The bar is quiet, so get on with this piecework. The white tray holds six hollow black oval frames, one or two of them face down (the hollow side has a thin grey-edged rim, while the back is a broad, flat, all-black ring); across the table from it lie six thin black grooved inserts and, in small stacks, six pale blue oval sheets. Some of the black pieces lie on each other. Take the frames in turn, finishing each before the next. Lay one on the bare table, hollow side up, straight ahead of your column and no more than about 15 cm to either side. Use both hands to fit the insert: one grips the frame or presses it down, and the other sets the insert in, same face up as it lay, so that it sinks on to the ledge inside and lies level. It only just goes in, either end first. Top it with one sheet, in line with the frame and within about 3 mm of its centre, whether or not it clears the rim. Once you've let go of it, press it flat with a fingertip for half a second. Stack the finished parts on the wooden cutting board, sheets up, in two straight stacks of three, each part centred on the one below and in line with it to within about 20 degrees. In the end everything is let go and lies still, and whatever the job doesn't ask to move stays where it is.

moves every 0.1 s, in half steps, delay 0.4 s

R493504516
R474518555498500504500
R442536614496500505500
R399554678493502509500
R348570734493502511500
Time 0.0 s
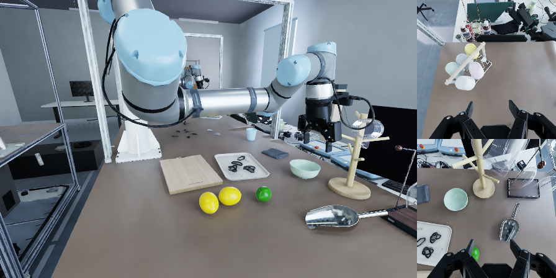C517 R595563413515599504532499405088 L485556787520597512536504407088

R367558695494502510500
R329562718494502510500
R368544657498502508500
R325548683496502509500
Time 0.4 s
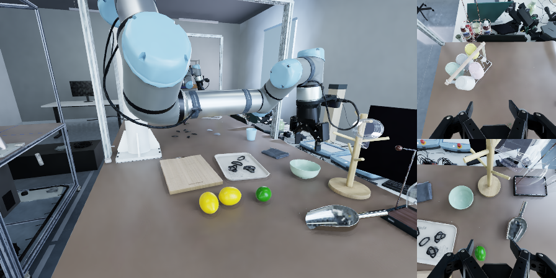C517 R589567425513599502532498405088 L485556787520597512536504407088

R286548696497502511500
R318536659499502510500
R291532661499502510500
R286522648502502511500
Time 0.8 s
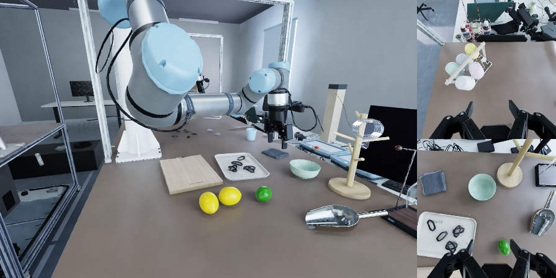C517 R569575452508600500532497405088 L485556787520597512536504407088

R330514610501502509500
R338508596502502508500
R374504570501502506500
R412502548
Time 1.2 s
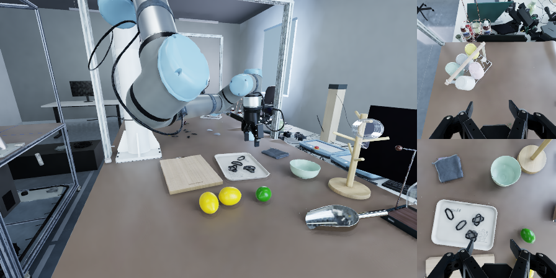C517 R548580471504600499531498405088 L485556787520597512536504407088

R445500528
R470500516
R485500506
R495500503
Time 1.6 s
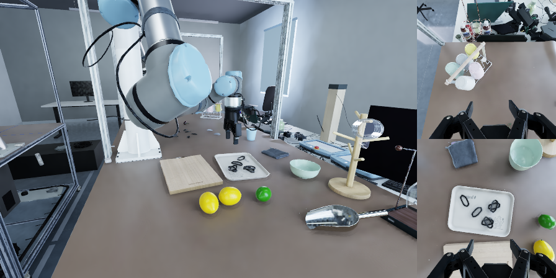C517 R528581483501600500530500405088 L485556787520597512536504407088

hold
R503500498
R505500497
R505500497
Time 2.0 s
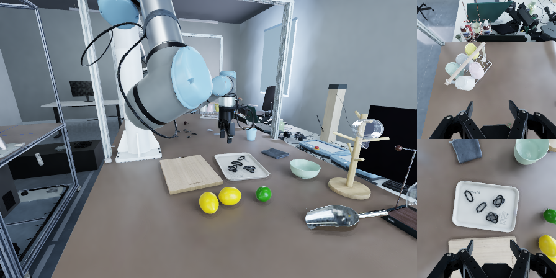C517 R523581486500600500530500405088 L485556787520597512536504407088

R505500497
R505500497
hold
hold
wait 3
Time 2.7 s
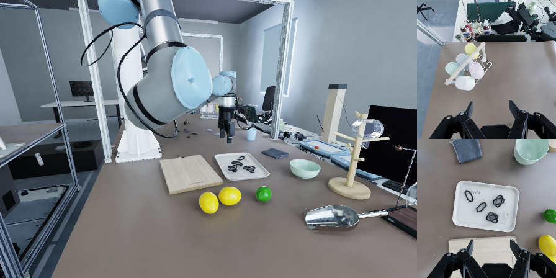C517 R523581486500600500530500405088 L485556787520597512536504407088

L505506481
L518518429500502504500
L532540346498502508500
L539562249498504513500
L532554276497502511500
L520568204496504514500
L507550273497504511500
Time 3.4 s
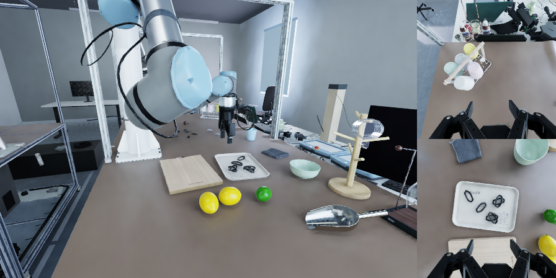C517 R523581486500600500530500405088 L487557783519597512535505407088

L485560200496504514500
L481544267496504509500
L450550192495504512500
L454536262496504509500
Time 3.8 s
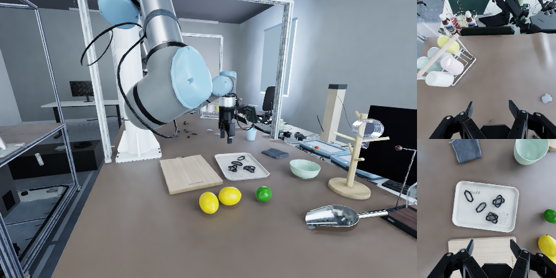C517 R523581486500600500530500405088 L491564756515598511534505406088

L417536198493504511500
L430524267493502509500
L392518220492502510500
L412510289493502509500
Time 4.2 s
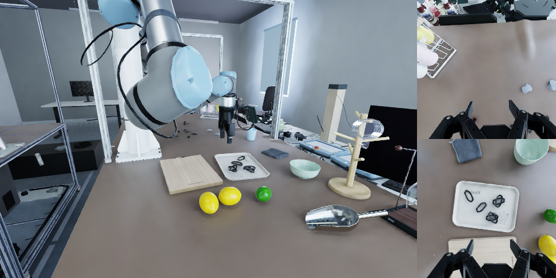C517 R523581486500600500530500405088 L489570724510599509532505405088

L380502258492502510500
L404498322492502507500
L383490307491502508500
L380482320491502508500
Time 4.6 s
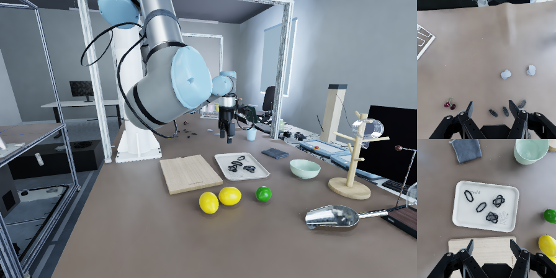C517 R523581486500600500530500405088 L478574688506600506531504405088

L393482347492500507500
L420484392494500506500
L450490435
L472494465
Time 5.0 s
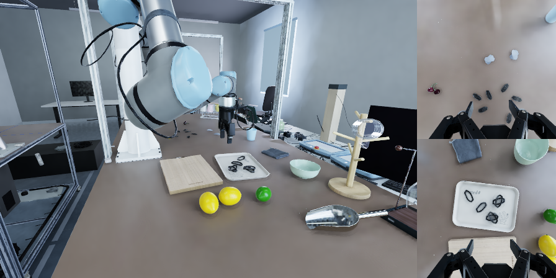C517 R523581486500600500530500405088 L466574665502600502530502405088

L485496483
L493498492
L497498495
hold
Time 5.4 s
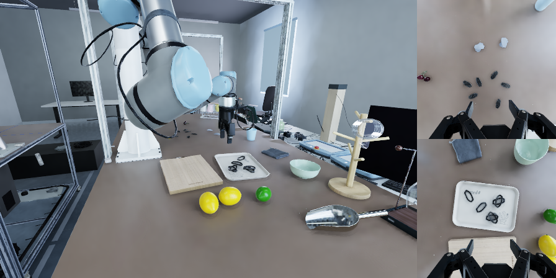C517 R523581486500600500530500405088 L456572652500600500530500404088

hold
hold
hold
hold
